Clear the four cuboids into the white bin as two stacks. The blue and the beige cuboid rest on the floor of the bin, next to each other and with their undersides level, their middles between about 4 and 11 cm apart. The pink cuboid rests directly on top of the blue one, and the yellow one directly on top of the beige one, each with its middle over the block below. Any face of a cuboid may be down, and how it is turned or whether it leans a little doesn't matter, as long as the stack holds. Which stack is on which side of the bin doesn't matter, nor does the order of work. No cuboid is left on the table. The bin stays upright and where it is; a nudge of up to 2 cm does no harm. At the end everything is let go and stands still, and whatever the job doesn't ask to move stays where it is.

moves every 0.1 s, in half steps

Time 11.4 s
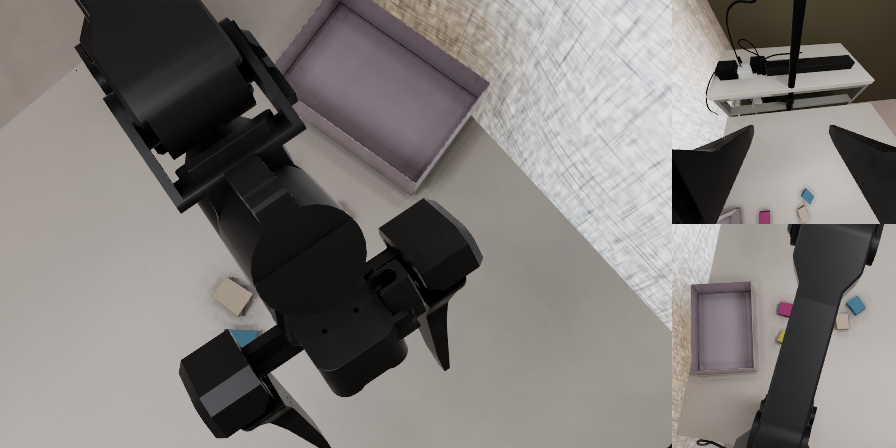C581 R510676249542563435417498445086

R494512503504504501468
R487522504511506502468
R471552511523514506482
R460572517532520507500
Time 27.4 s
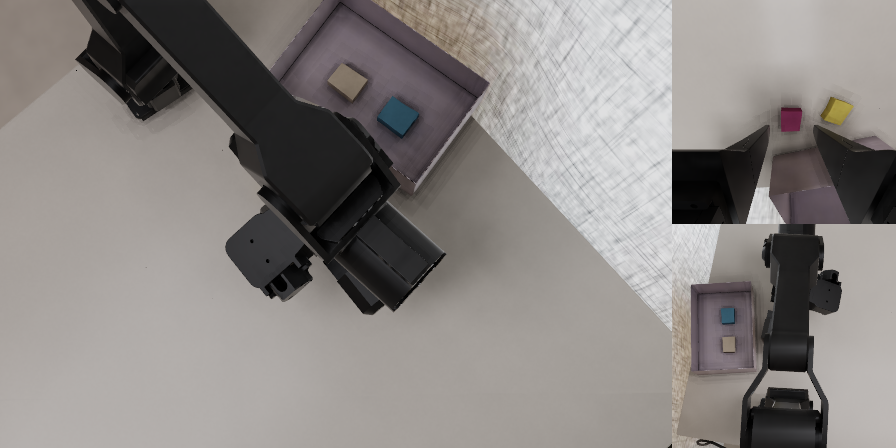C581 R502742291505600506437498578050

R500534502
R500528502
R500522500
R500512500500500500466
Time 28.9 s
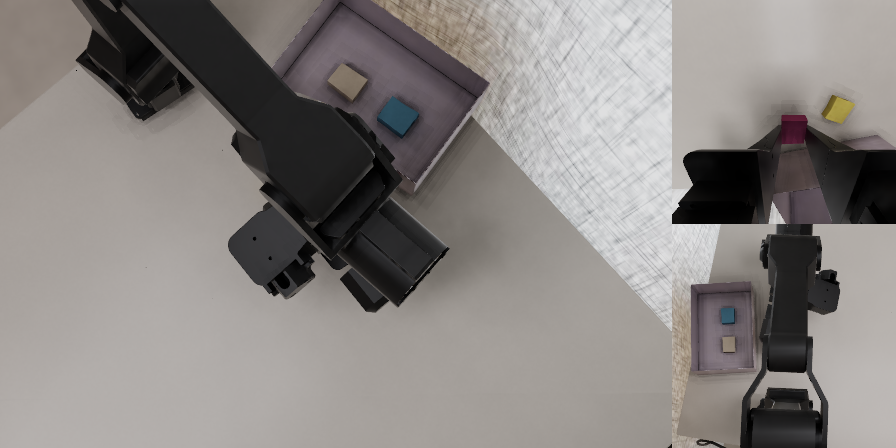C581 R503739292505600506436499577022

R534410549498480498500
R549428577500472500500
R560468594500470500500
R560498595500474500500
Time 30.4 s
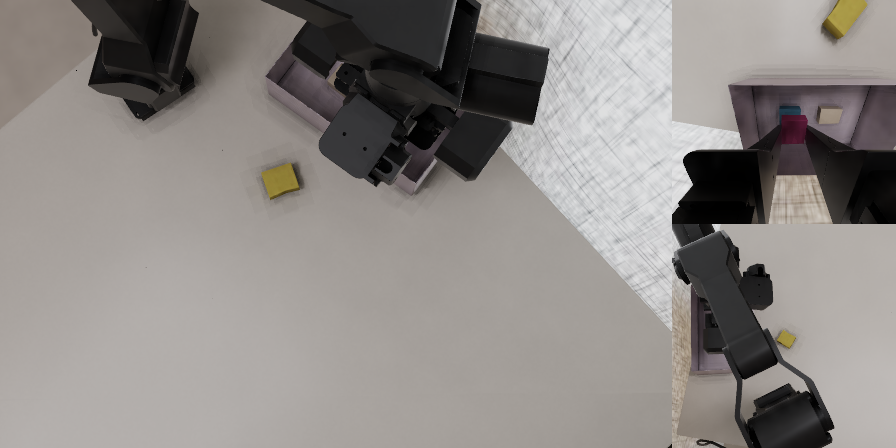C581 R517738316504600507419499559022

R500518498
R500524500
R500524500
R500518500
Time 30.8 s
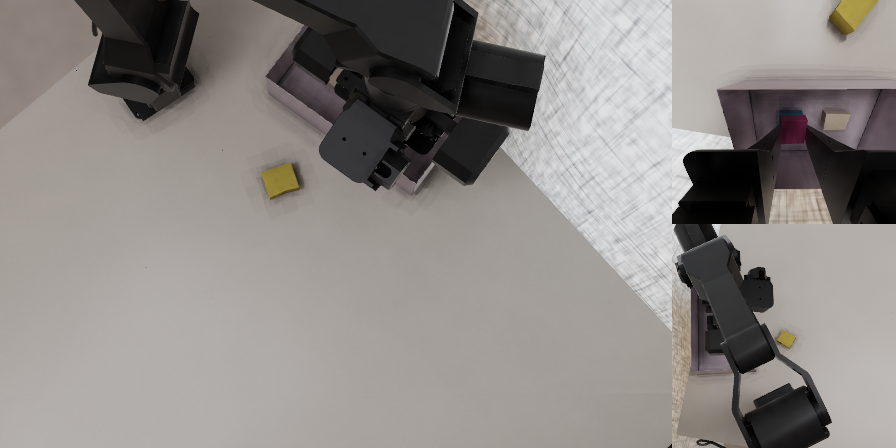C581 R517742315504600507419499559022

R500514500
R500506500500500500519
R500504500500500500519
R500502500500500500512
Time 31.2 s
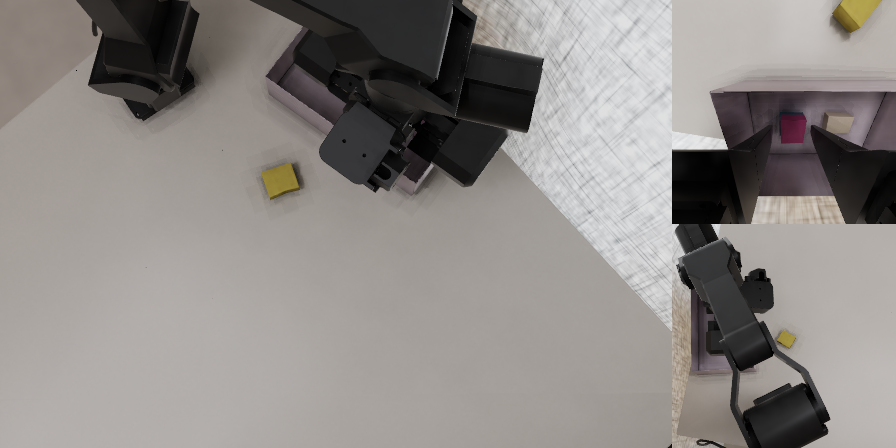C581 R517743315504600507419499559043

hold
hold
hold
hold
R500486500
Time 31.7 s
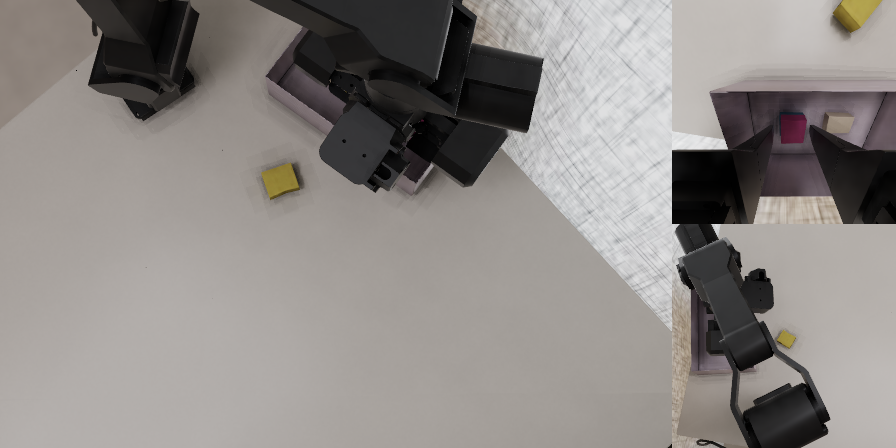C581 R518743315504600507419499559041

R498470500
R484446490500502500500
R465434482500506502500
R438446466500528500508
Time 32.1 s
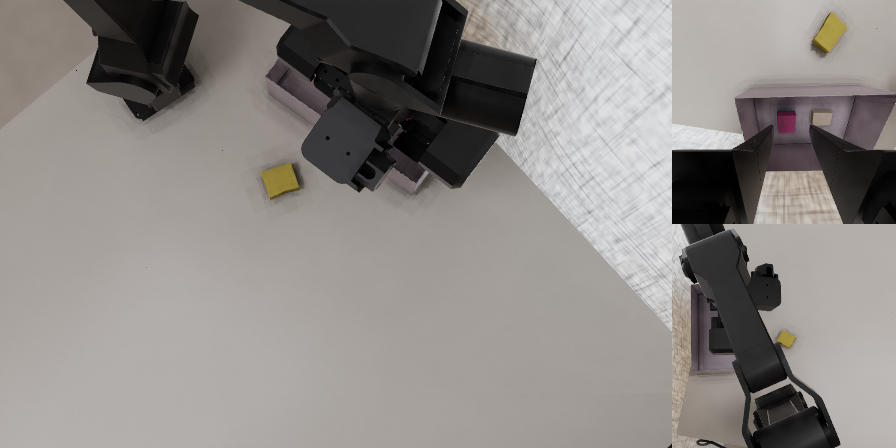C581 R513733313504600507422499563042

R418466455500548500508
R411498452500562500506
R416516455500566500500
R433536464500554500500
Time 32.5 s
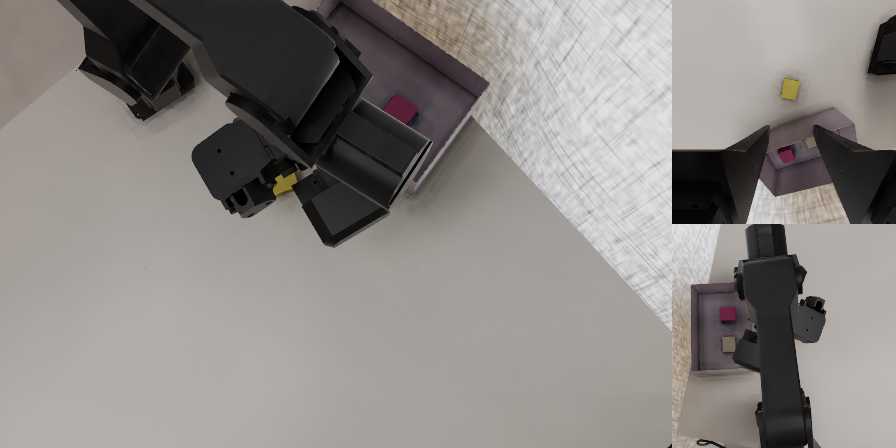C581 R496732303506600505454499589049

R449546472500540500500
R471542486500520500500
R487530494500510500500
R498516500
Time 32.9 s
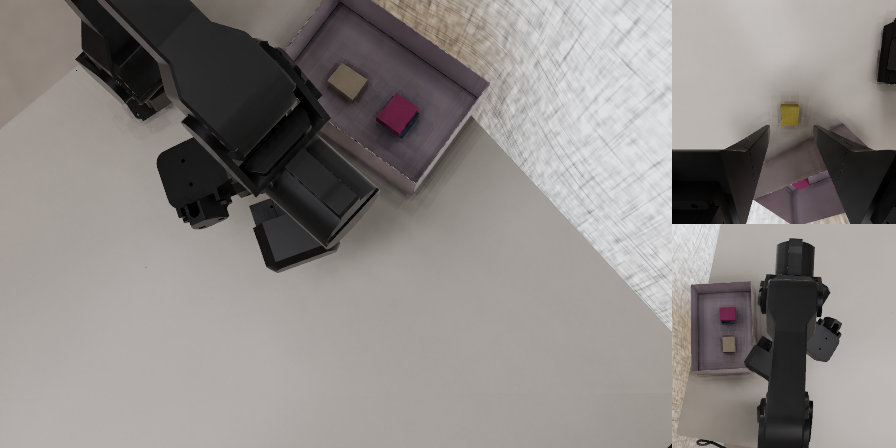C581 R491739301507600503467499594049

R500506500
hold
hold
hold
R500510498500498500500
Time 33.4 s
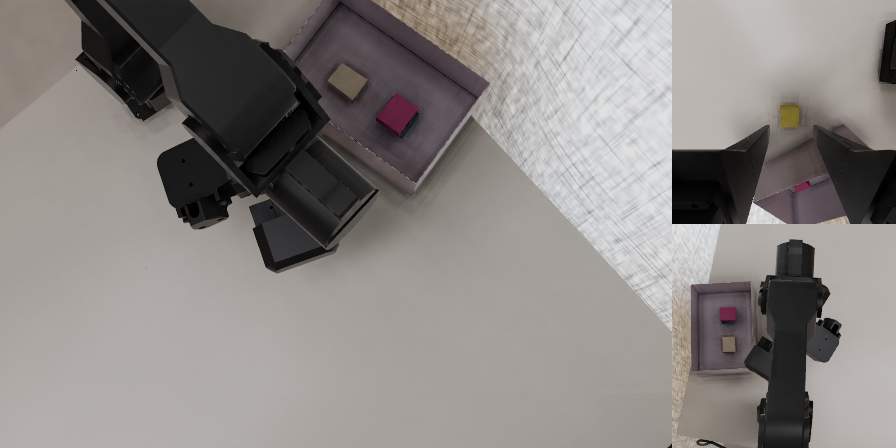C581 R491740301507600503467499594049

R500522498
R498532498500496500500
R498532500
R498528500
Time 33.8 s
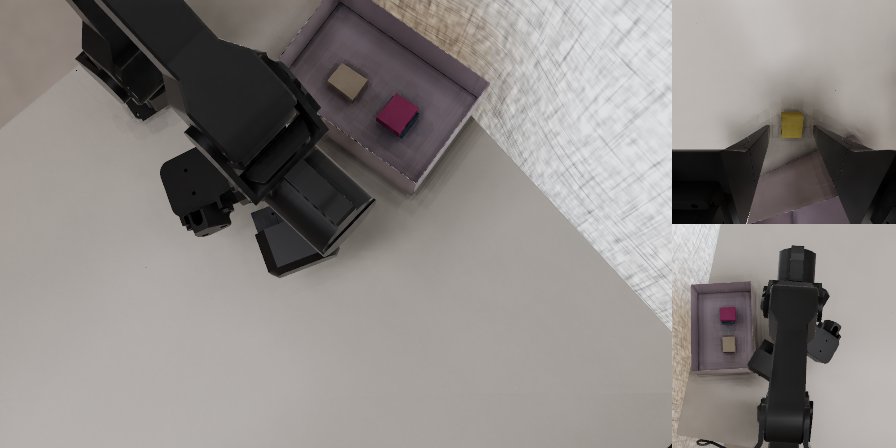C581 R491745300507600503465499594049

R500522500
R500512500502500500466
R500506502502500500466
R500502500500500500479
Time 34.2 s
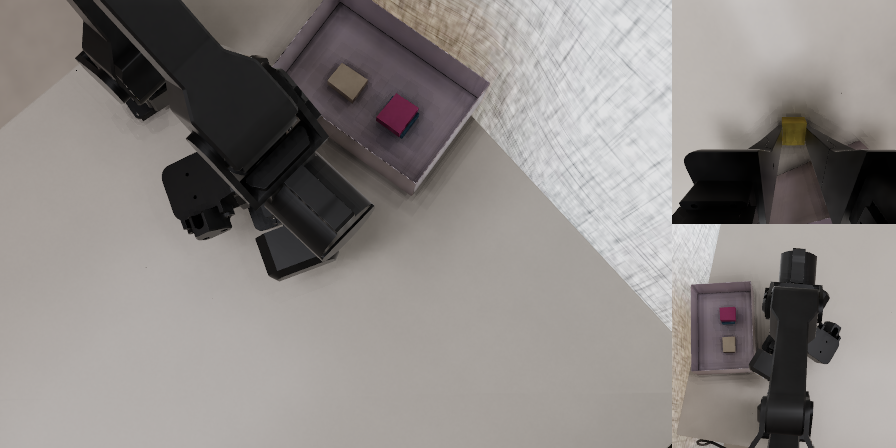C581 R491748300507600503465499594021

R500502502500500500494
R500500502500500500494
R498500502500500500494
R498484500500498502504
